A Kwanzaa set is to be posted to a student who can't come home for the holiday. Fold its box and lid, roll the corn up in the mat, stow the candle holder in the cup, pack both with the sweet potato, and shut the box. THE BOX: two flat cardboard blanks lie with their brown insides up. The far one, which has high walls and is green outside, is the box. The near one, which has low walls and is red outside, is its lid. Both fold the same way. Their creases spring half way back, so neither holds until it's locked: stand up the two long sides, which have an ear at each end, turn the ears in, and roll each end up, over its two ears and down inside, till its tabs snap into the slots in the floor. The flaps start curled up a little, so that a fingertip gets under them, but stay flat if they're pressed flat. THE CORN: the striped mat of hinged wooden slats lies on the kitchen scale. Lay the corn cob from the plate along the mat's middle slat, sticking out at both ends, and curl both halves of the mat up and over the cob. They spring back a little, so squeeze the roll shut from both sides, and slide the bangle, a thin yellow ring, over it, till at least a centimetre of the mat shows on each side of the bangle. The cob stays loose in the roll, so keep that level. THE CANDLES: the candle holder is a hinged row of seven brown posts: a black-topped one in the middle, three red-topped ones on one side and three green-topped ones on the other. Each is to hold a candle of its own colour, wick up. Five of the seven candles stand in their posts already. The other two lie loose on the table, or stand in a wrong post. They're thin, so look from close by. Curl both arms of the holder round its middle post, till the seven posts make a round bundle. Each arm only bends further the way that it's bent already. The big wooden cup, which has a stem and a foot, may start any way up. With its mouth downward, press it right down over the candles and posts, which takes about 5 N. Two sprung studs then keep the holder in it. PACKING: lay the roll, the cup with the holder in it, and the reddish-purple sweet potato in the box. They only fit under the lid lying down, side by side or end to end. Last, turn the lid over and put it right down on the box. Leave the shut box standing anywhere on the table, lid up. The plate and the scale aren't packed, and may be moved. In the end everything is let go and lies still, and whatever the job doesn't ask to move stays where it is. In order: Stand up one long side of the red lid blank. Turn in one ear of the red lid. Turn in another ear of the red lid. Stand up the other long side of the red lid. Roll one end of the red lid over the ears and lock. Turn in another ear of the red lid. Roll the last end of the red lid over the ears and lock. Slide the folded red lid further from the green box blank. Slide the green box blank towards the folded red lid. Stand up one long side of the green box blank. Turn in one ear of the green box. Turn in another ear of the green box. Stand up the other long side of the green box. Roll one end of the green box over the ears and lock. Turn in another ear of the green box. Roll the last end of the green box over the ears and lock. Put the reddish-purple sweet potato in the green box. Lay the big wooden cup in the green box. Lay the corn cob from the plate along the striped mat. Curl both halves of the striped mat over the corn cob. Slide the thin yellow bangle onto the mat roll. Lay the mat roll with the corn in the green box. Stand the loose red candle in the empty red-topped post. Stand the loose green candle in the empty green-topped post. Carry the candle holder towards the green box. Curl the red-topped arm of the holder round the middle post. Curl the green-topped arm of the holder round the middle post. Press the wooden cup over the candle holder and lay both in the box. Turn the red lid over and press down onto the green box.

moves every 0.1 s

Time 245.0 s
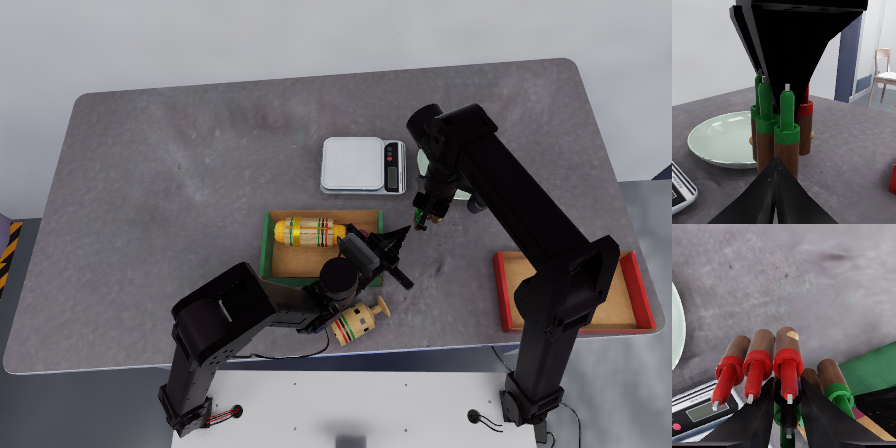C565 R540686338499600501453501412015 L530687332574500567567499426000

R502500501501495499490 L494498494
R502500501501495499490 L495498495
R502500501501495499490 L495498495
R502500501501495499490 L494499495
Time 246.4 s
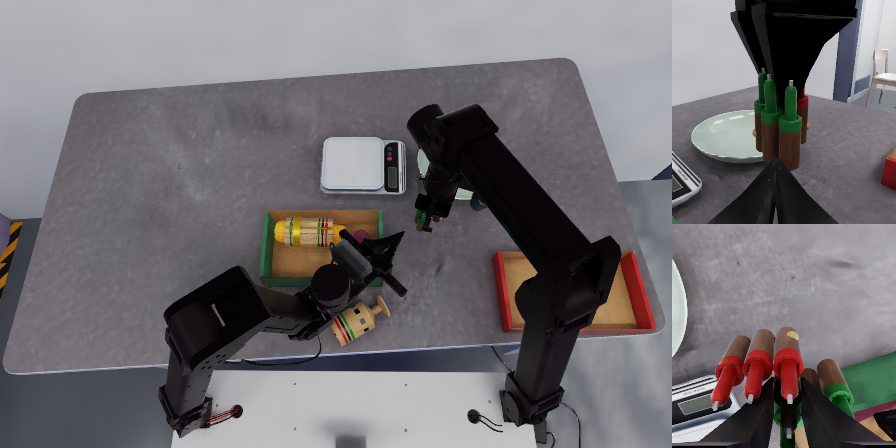C565 R541686338500600502462502407015 L527687329575500567567499425000

hold
hold
R500501500500485499490 L486497497
R500500500500470499490 L471494494
R500500500500461499490 L464490493
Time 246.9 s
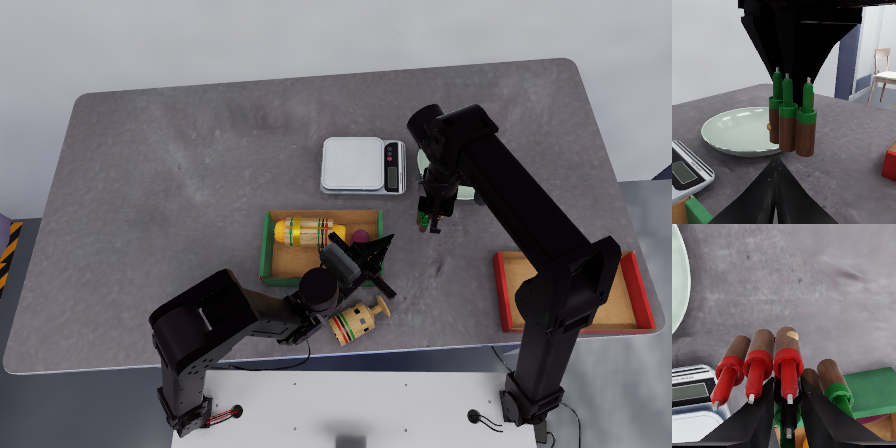C565 R541686338500600503484502401015 L520686327574500567567499426000

R500500500500472500490 L477493496
R500501500500462499490 L483496493497502503514
R500501500500448499490 L481499489494502508507
R500501500500438499490 L483501486492503512507
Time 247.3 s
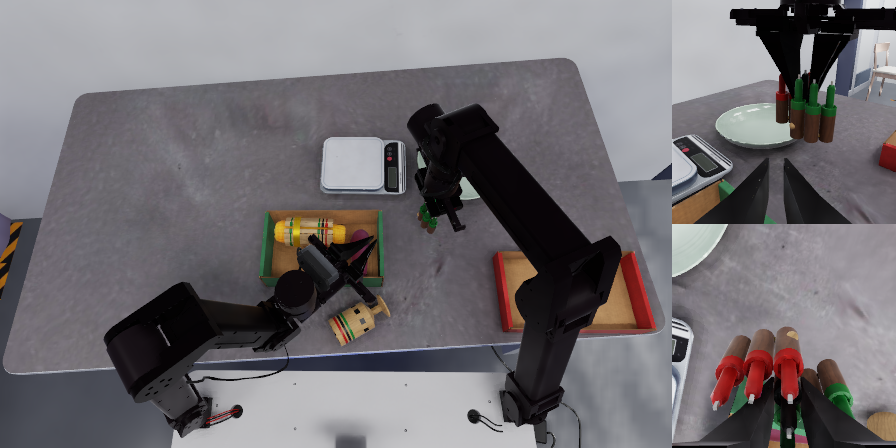C565 R541686338499600502536502407015 L512682324575505566567499425008

R500501501500435499490 L487507486490503516500
R500501501500434499490 L491511485488503518508
R499501501500434499490 L492513485487503519506
R499501500500434499490 L495512485487503520510
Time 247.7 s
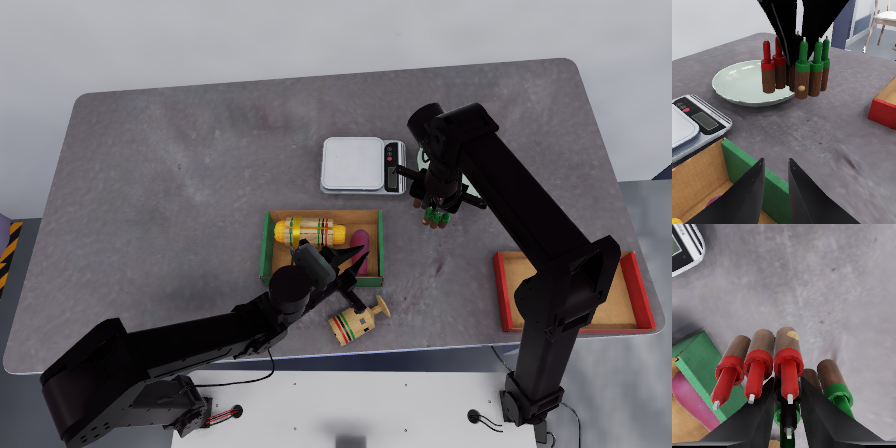C565 R542686338498600501592502462015 L508683319573529562564501423015

R499501501500433499490 L495510485488503520507
R498501501500433499490 L495510484488503520511
R498501501500433499490 L494510485487502520507
R502510502500449499490 L495509485487502520511
